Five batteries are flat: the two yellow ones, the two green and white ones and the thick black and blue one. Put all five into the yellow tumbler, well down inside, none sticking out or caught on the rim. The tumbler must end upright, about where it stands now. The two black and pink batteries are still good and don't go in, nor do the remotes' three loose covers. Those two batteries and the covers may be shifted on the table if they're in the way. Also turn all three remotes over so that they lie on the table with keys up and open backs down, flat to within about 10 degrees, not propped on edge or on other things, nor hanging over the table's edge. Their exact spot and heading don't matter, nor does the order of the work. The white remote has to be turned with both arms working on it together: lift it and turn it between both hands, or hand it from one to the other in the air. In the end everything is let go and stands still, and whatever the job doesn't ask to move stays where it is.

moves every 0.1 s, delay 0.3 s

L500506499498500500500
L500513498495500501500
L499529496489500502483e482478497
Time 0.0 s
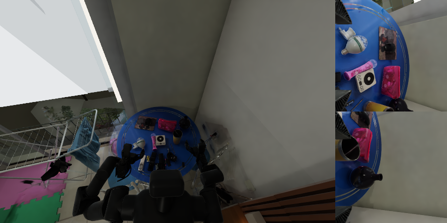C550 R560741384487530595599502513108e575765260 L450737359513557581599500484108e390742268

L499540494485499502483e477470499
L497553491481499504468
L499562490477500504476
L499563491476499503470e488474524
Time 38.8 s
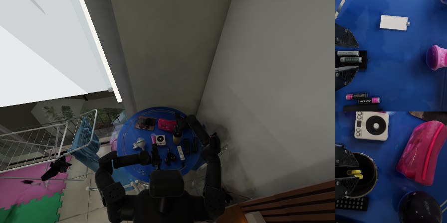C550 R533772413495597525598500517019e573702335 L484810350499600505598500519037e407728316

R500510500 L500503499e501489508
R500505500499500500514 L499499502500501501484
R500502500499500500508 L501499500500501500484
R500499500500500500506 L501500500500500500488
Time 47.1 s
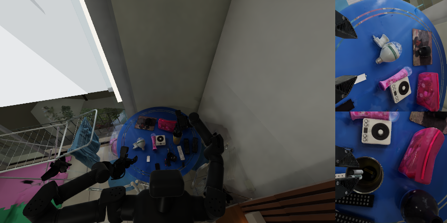C550 R533759409496597523598500517020e577697334 L438760351512576564598500481069e373681256

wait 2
R499504501
R499509502
R499521504
R498531506
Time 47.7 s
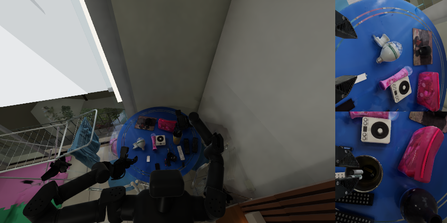C550 R533759409496597523599500517020e577696335 L438760350512576563598500481069e373681256

R498536506
R498537506
R499532504
R499527502
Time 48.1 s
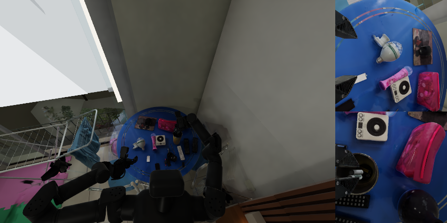C550 R533768412496597524599500517020e574698335 L438760350512576563598500481069e373681256

R500517502
R500511500
R500505500500500500514
R500503499500500500508
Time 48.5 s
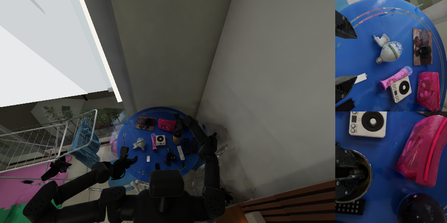C550 R532779415496597524599500517020e569701336 L438760350512576563598500481069e373681256

R501502498500500500505
R501502499
hold
R500501499
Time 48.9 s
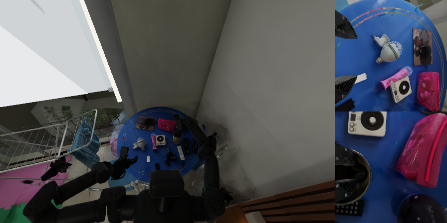C550 R532780415496597524598500517026e568701336 L438760350512576563598500481069e373681256

R500493497
R500486495
R499473487499500501500e522494497
R496464478499501500500e529495495
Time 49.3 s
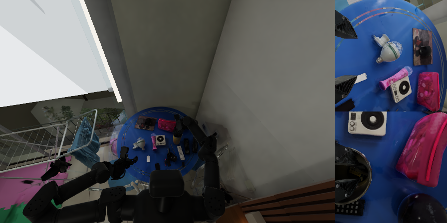C550 R532780414496597524599500517026e570701335 L438760350512576563598500481069e373681256

R490470468499502499500
R479481457497502500500
R472509454496502500500
R468528458496503500500
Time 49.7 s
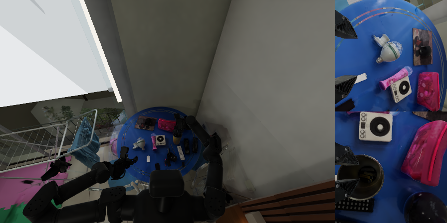C550 R531769407497597522599500515026e577701334 L438760350512576563598500481069e373681256

R470548466494503499500e494514499
R474558477494503499500e485512502
R486557491496503498500
R491554497496503499500
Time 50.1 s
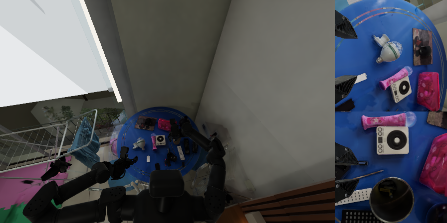C550 R519773391497598517600501509026e582708331 L438760350512576563598500481069e373681256

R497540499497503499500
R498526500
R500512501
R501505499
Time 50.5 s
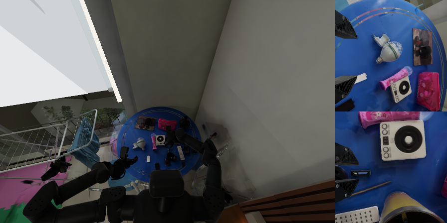C550 R513795388499599512600501505026e575713332 L438760350512576563598500481069e373681256

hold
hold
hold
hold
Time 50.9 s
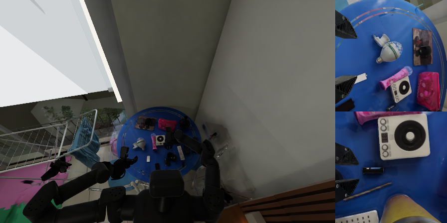C550 R512799388499599511600501504026e573715332 L438760350512576563598500481069e373681256

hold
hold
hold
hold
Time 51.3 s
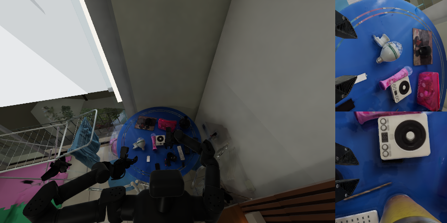C550 R512800388499599511600500504026e573715332 L438760350512576563598500481069e373681256

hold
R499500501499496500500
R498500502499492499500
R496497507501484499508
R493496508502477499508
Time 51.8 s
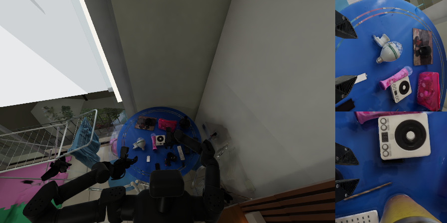C550 R512800387499599510600501505026e572715332 L438760350512576563598500481069e373681256

R493496511502472498514
R491496512502468499511
R492495513502466498515
R492494512503466498511
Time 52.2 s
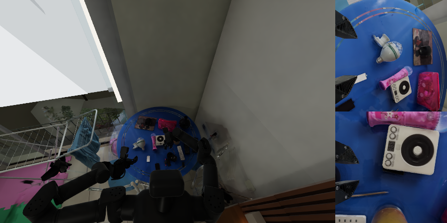C550 R510801389497599510594500533033e566711334 L438760350512576563598500481069e373681256

R492495512503464498514
R494497513503463498510
R498499517503463497511
R502502520502465496507
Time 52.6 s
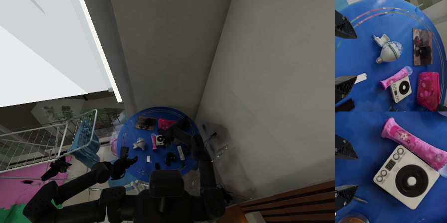C550 R506801393492599510568498573049e556702336 L438760350512576563598500481069e373681256

R505503522502469497507e500503500
R507503522502473498500e504510499
R504505513500483500500
R503504508501490500500
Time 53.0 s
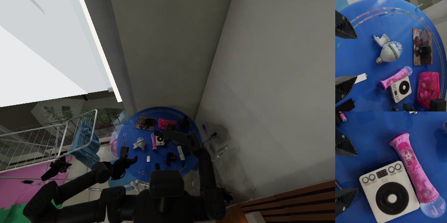C550 R505801400490599507521495598061e554697336 L438760350512576563598500481069e373681256

R500502504501495500500
hold
hold
hold
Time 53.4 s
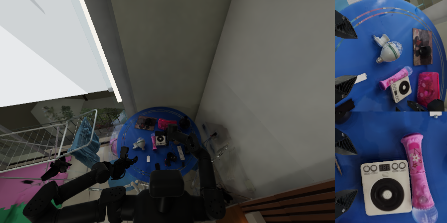C550 R506802405489599507497493600064e554700336 L438760350512576563598500481069e373681256

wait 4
R501503500
R502506501
R504514502
R505520502500501500500
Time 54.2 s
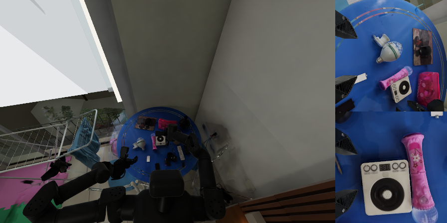C550 R506803405489599507496493600064e554700336 L438760350512576563598500481069e373681256

R503522500
R500520500e493523495
R498515500e494520495
R495511497
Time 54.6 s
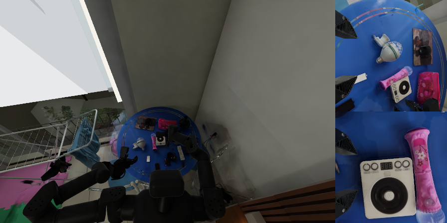C550 R507808406489599507497493600064e553704335 L438760350512576563598500481069e373681256

R496505499
R497502500
R497500499
R498500499
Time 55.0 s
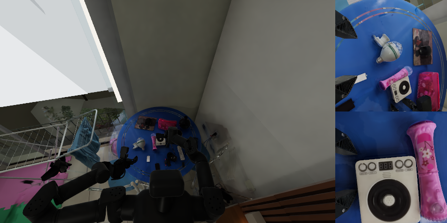C550 R507814406490599507497493600064e551711334 L438760350512576563598500481069e373681256

R499500500500501500475
R500500500500501500475
R499500499499500501482
R500498499500500500491e505503500
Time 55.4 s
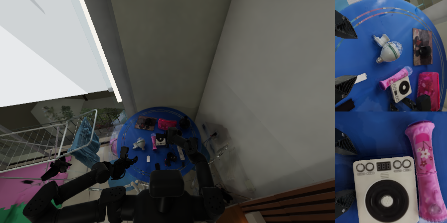C550 R507814406490599507497493600061e551712334 L438760350512576563598500481069e373681256

R501498499500501500491
R498499498499500501491
R502500498
R503499497
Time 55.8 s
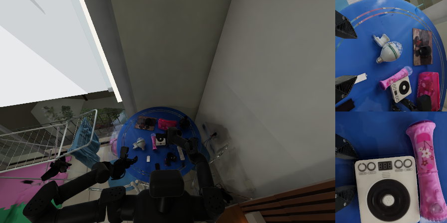C550 R507813406490599507497493600049e552712333 L438760350512576563598500481069e373681256

R506498490
R508498484
R508498477
R505497473e533501498
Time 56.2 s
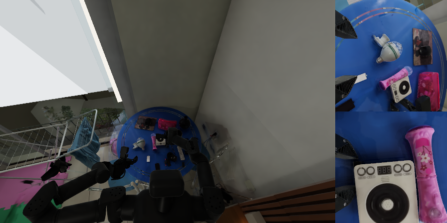C550 R507814404490599506497494600049e555712334 L438760350512576563598500481069e373681256

R496491472e524502498
R485487473
R477486476
R475486480
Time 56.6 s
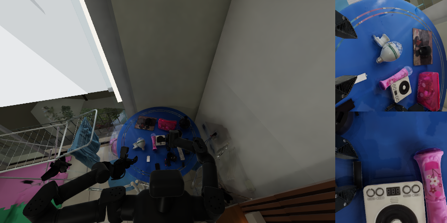C550 R510813394491599506497494600049e565711334 L438760350512576563598500481069e373681256

R479491487
R485496492
R495498497
R497499499
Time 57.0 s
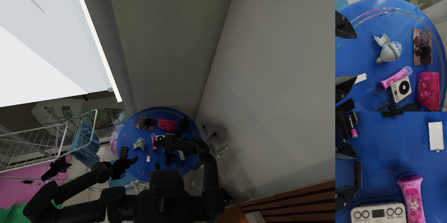C550 R502809384490599505497494600049e567711334 L438760350512576563598500481069e373681256

R499499502
R499499502
R500499502
R500498502
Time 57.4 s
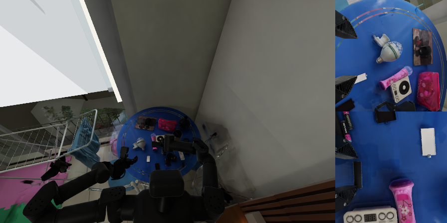C550 R500809382490599506497494600049e566711334 L438760350512576563598500481069e373681256

R500499501
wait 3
R500503500
R500506500
R500510500
R500513500
R500510499
